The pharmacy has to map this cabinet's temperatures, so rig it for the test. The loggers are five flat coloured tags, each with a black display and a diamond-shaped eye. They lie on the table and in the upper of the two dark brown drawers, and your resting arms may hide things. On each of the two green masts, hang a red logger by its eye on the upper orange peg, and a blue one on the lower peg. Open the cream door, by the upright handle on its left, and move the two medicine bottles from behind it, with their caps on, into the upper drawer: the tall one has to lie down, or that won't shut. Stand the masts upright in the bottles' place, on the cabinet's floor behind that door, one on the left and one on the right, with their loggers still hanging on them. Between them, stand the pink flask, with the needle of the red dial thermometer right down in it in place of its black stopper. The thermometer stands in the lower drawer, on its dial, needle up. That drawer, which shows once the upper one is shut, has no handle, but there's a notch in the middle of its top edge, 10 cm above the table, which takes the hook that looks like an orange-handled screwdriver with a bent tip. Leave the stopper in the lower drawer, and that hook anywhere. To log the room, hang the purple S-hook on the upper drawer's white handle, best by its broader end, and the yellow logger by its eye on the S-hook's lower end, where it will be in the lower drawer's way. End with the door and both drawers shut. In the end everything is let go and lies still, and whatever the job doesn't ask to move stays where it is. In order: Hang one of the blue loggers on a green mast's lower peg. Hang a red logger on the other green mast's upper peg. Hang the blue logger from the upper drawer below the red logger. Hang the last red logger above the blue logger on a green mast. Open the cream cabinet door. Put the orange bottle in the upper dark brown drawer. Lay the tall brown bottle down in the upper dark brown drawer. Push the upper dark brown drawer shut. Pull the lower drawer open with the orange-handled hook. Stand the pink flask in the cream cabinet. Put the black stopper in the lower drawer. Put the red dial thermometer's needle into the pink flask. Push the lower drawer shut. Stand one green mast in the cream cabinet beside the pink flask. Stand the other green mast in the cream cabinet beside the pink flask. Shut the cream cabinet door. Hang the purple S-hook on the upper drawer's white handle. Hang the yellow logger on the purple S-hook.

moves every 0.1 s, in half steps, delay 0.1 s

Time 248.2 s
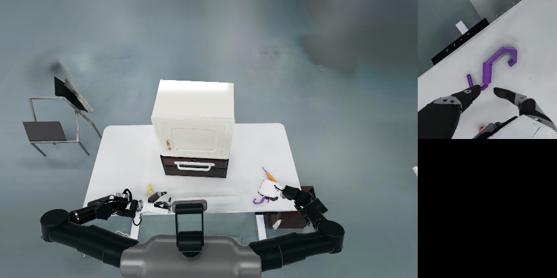C555 R580806370504600509416499554016e609718300 L455783362546533582550567445028e372714306

hold
hold
hold
R500510500500500500516
R500520500500500500516
R498528500500500500509
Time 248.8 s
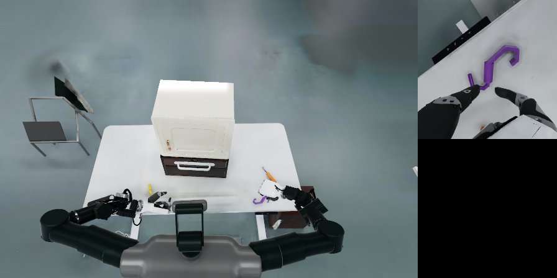C555 R580808370504600509416499554021e609719300 L455783362546533582550567445028e372714306

R498530500
R500530500
R500526500e493508520
R498526500e493506520
R497514514
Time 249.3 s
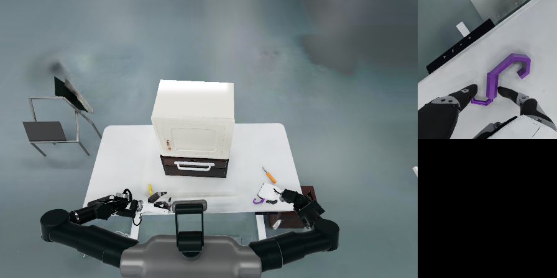C555 R581815369504600508416500554025e608723303 L455783362546533582550567445028e372714307

R498510508 Le502490506
R498506502500500500472 Le502490506
R498502500498500500472 L500496504
R500502500498500500492 L498496502
R500502500500500500492 L498498502
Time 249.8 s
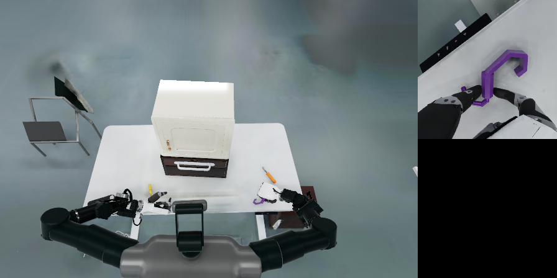C555 R580817371504600509416499554013e607724304 L455783362546533582550567445028e372713307

R500500500500500500492
R500492498
R498486498
R500484502
R500482504
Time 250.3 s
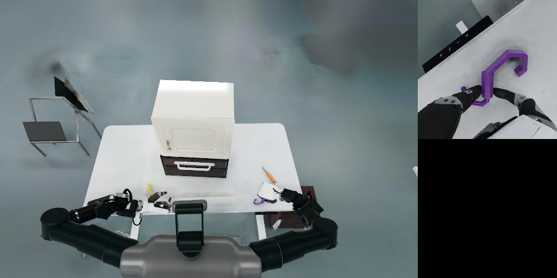C555 R580816370505600508415500553013e607723304 L455783362546533582550567445029e372713307

R500482504
R498482502
R498484502e502480506
R500486504e500480506
R499480514
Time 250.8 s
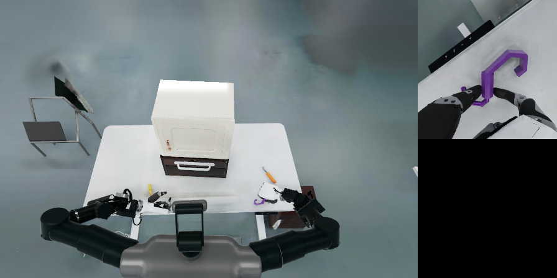C555 R580813369504600507416500554013e608720304 L455783362546533582550567445029e372713307

R500484508
R500488502 Le502490506
R498490502 Le504488506
R498490502
R498490504
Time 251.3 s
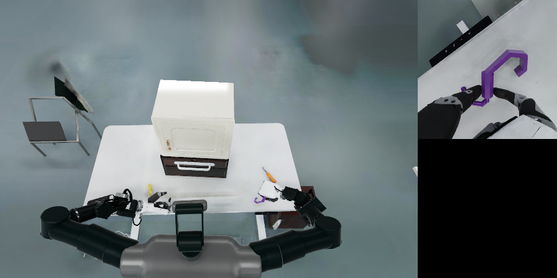C555 R580810370505600508415500553013e608718304 L455783362546534582550567445029e372711308

R500490502
R498490502
R500490502
R498490504
R498492504
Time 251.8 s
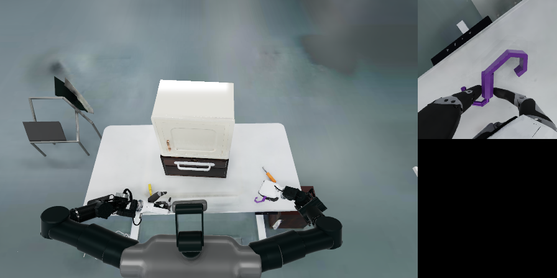C555 R581809370505600508416500553013e608717303 L455783362546533582550567445029e373711308

R498492502
R498490502e500486506
R500490502e500484508
R497484512
R498490508
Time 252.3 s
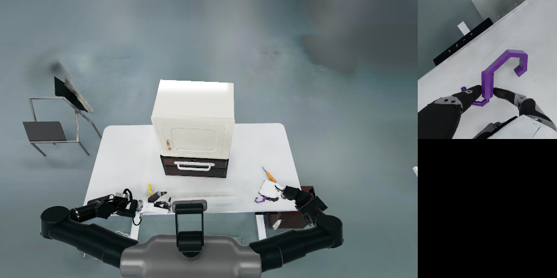C555 R580808370504600508415500553013e608715304 L455783362546533582550567445029e373711308

hold
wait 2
R482500505502500506492e498506504
R431502514501502522492e495524512
R363500520500506542492e489548521
R309496519495510560492e481570525
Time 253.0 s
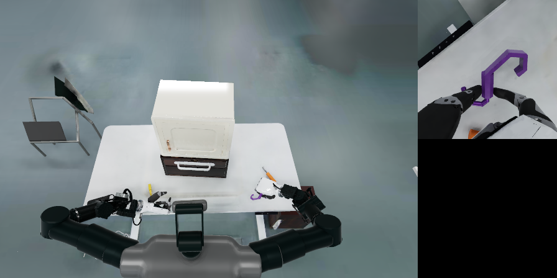C555 R571806373494599510417489555013e607718305 L455783362546533582550567445029e373711308

R279480514490514576492e471590524
R271462507483520587492e461604518
R289444504477526591492e454608505
R320432504473528589492e448606495
R360430504469528582492e445596485
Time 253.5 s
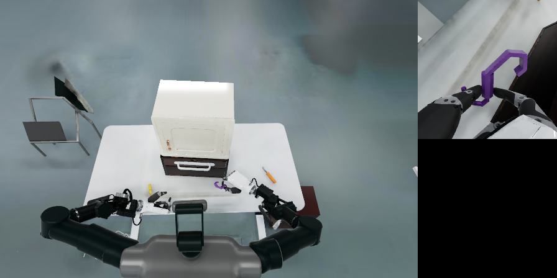C555 R519793380431572509455448573013e599740309 L455783362546533582550567445029e373711308

R399438506470526572492e447582479
R436454506475520555492e457562480
R466474504484512533492e473538484
R484492499493504514492e486516493
R494500498
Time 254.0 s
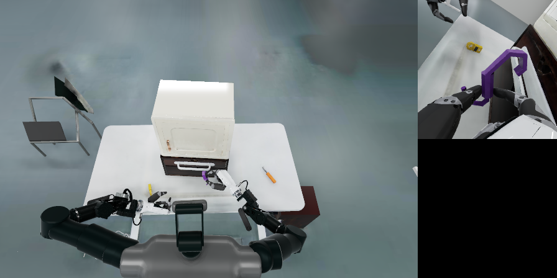C555 R501780383407534514495452587013e589755306 L455783362546533582550567445029e373711308

hold
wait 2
L508500500500500498500e502506504
L532500502501500490500e505520514
L564500502499500480500e511542527
L592498499496498468500e518564533
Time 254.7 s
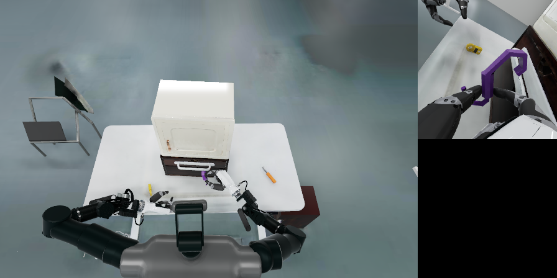C555 R500780383407534514496452588013e589756306 L459782363547530583553565446029e374715310

L612490498494494458500e528586534
L622482499491488451500e536602528
L622472501487482445500e547614517
L614466506485476441500e558622501
L595462513481470441500e565622486
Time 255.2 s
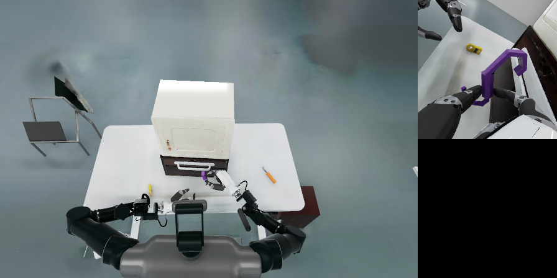C555 R500780383407533514496452588013e589756306 L486776365546515587581534452029e382737316

L573464522475464443500e572614470
L548470529473460446500e572600460
L528480530474462455500e571584454
L515490525476466463500e563566453
L505498520479472473500e550546463
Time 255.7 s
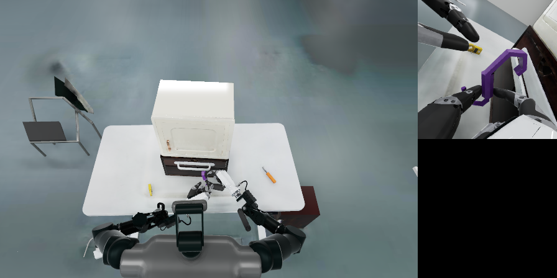C555 R500780383407533514496452588013e589756306 L499768373522517596597486481029e398761309

L501502512487484483500e531526476
L500502504494494494500e513510489
hold
hold
hold
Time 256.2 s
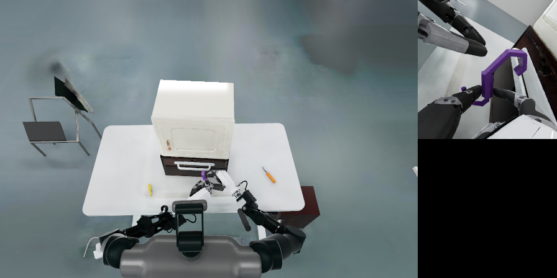C555 R500780383407533514496452588013e589756306 L499768375514523596597476492029e404767304

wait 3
L502510508e506502502
L504530528502498500500e516504509
L504548542504496502500e521506513
L502540534e519504513
L501518516e508502506
L502504506
